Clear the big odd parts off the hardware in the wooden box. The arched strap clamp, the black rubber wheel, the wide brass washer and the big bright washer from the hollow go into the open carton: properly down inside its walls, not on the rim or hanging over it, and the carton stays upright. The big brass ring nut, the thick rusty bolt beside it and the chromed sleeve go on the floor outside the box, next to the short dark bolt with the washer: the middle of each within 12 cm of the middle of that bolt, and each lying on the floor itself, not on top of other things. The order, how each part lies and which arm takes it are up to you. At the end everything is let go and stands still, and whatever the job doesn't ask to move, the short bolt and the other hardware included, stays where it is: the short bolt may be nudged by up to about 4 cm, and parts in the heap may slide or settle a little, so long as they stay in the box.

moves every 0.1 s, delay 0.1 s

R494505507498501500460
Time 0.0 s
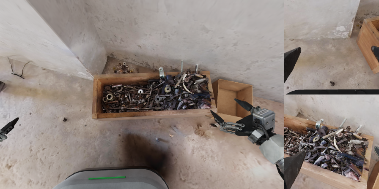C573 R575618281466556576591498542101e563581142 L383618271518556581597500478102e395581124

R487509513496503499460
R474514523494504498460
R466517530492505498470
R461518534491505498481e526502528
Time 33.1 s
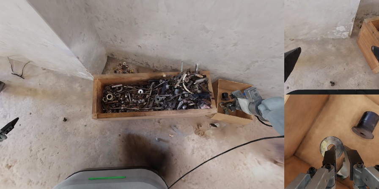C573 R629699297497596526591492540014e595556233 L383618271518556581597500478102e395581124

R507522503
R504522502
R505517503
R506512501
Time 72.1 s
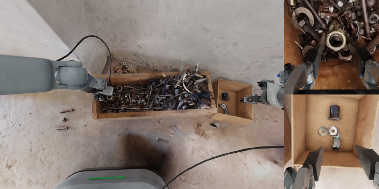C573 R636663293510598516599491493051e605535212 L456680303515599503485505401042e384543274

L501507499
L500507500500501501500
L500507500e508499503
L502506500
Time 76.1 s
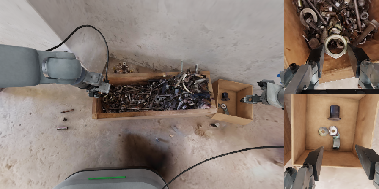C573 R636663293510598516599491493051e605535212 L454667302513599502483505402034e382532274

L454480470499498494500
L443496462497498495500
L445499461497498495500e450489458
L446499464498498495500
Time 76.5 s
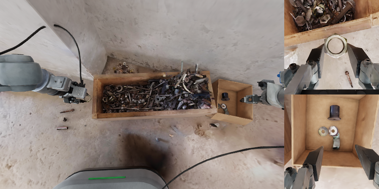C573 R636663293510598516599491493051e605535212 L434656291521598502486504401034e358522259

L444499465498498495500
L445500465498498495500
L445501466498497495500e457508434
L452517469497497494500e468519445
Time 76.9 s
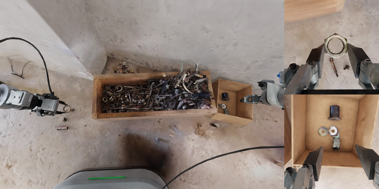C573 R636663293510598516599491493051e605535212 L413656280527596501488504401034e342519241

L460533475497496493500
L473551485497497495500
L485563493498497496500
L495567497498497496500e514544527
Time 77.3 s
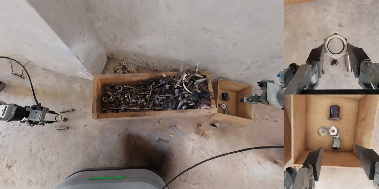C573 R636663293510598516599491493051e605535212 L398671270537593499492502400034e335529229

L495568499497497496500e515551522
L497564501498498497500
L496562502
L495550501
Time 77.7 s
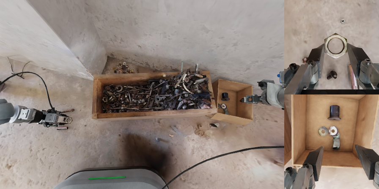C573 R636663293510598516599491493051e605535212 L398697269542591497495499400034e341547240

L495539500e513533504
L497525503e507522499
L499516502
L501511502
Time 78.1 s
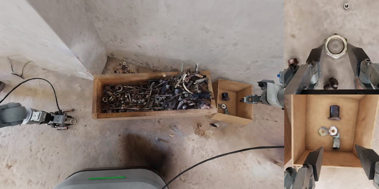C573 R636663293510598516599491493051e605535212 L397711269542591497495499400034e347559243

L500509502
L500505501500499500514
L500502502500499500514
L501500502500500500511
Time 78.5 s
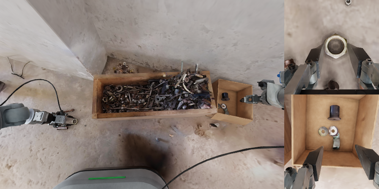C573 R636663293510598516599491493051e605535212 L396714269542591497495499400040e349561243

L501500502
hold
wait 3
L501489500
L501480500
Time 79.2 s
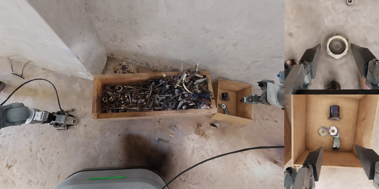C573 R636663293510598516599491493051e605535212 L397714269541591497495499400047e348560243

L501465501
L501455499
L502448499e474467473
L505446499e475470467
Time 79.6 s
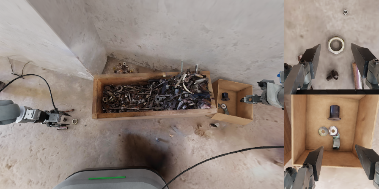C573 R636663293510598516599491493051e605535212 L396702270541591497495499400047e343552240

L507451501
L507455503
L505469501
L503481501
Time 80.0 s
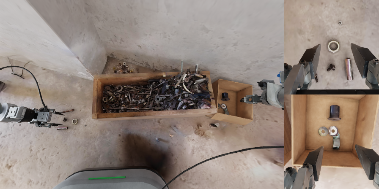C573 R636663293510598516599491493051e605535212 L396682269541591497495499400047e334541228

L502491499
L500497500
hold
hold
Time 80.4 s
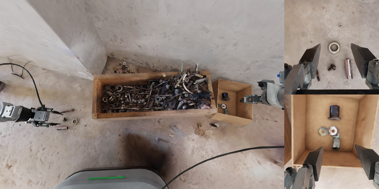C573 R636663293510598516599491493051e605535212 L397678269542591497495499400047e333539226

hold
hold
hold
hold
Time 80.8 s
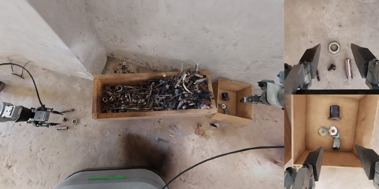C573 R636663293510598516599491493051e605535212 L397678269542591497495499400047e333539226

hold
hold
hold
hold
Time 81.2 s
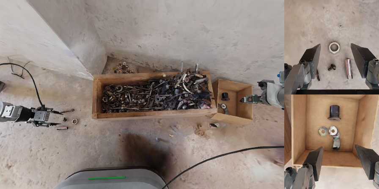C573 R636663293510598516599491493051e605535212 L397678269542591497495499400047e333539226

hold
hold
hold
hold
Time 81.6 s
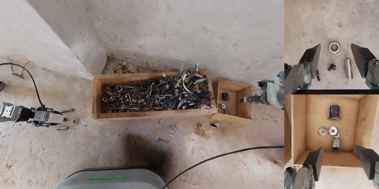C573 R636663293510598516599491493051e605535212 L397678269542591497495499400047e333539226

done
